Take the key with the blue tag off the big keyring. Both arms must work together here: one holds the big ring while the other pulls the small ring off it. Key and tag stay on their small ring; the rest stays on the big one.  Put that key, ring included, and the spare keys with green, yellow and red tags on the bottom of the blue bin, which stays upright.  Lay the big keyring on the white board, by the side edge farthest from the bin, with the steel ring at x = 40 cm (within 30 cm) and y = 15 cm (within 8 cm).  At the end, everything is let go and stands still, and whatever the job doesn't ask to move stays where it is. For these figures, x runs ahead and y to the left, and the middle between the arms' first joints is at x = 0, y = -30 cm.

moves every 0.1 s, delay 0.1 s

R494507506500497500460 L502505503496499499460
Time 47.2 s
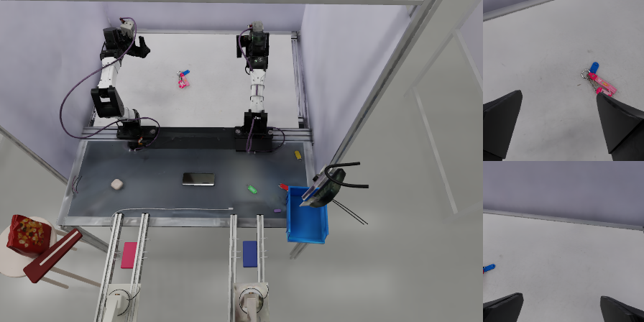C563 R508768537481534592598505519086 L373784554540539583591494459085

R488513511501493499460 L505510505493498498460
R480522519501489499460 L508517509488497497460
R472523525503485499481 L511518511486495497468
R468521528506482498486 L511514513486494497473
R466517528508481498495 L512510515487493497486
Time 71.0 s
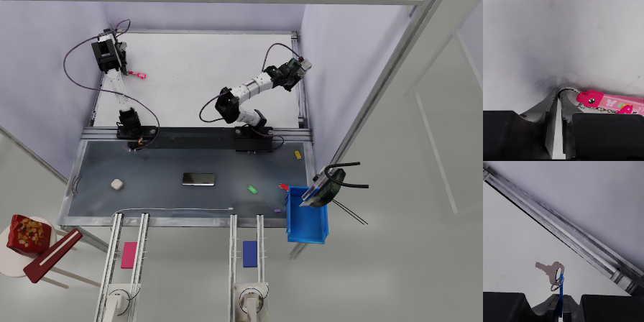C563 R562804509549567555558522422002 L327851571503599514599495512003

R521485458499528500499 L475494506505500506497
R518485457499528500499 L475494506505500506497
R516485456499528500499 L475494507505500506497
R513486455500529500499 L477494506505499506514
R511485454500529500499 L482494505503499505514
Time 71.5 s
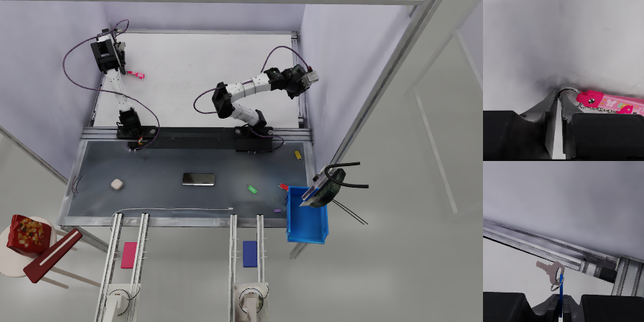C563 R569802494563569535527523406002 L324851572502599516599496512004

R508486454500529500499 L491495504502500503512
R505485454499528500499 L500495502
R502486454499528499499 L504490501
R500486454499528499499 L505485501
R497486455499529499499 L506475499502500500500
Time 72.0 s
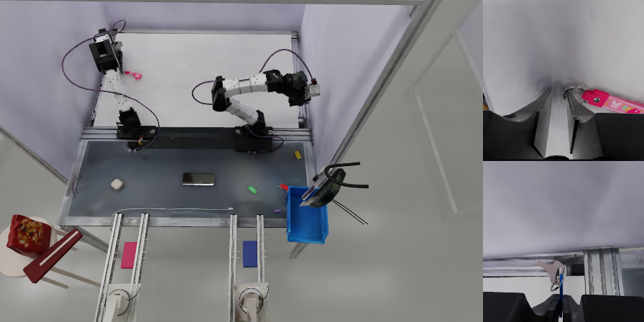C563 R572800477570571511492524403002 L319850572497598518599500512016

R495485455499529499499 L508466497503499499500
R492485457499528499499 L511455492505498499500
R490486457499528499499 L513441490508497500500
R491487468498521499499 L512444491508497500500
R490487472498519499499 L515445486508497499500
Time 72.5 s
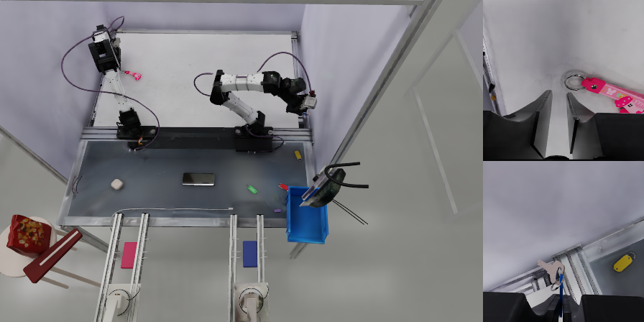C563 R569798461569571487459524412002 L319842573495597523599502513016

R489487473498519499499 L517452482507496498500
R489487472498519499499 L519460478506496497500
R487487470498521499499 L520454478508495497500
R486487471498521499499 L520450480510495497500
R487487472498520499499 L519452482510495497500
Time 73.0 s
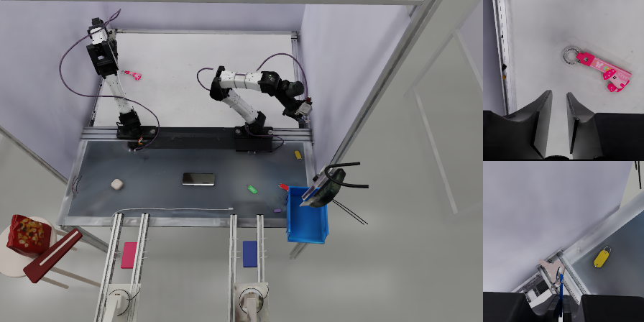C563 R566797453565572474442524422002 L320827569491594532599504515016

R486487470498522497499 L517467486507497496500
R486488467497525496499 L516483489503498495500
R487489464497527494499 L515496490500499494500
R490491462497528492499 L514500490499499494500
R495494461497528489499 L514500491499499494500
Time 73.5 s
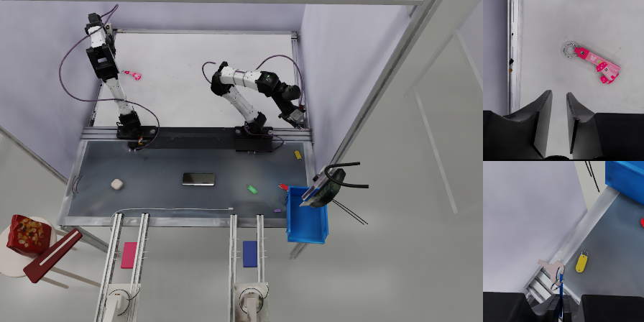C563 R561796443557571458424526441002 L322815567488591540598505519016

R500496459496527487499 L514499491499499494500
R502498461495525486499 L512497492500499495500
R503495462494522486499 L509495495501500497500
R503492466494519487499 L505493498
R503490475494514490499 L502495501
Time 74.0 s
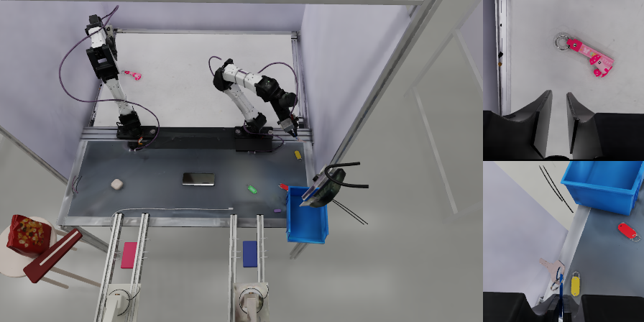C563 R559798430548564441413537468002 L325816565492592539598500520016

R503490478494512491499
R502492481495510493499 L500502502
R500493481495510493499 L499502501
R498493480495510494499 L499502501
R498494481495510494499 L499502501
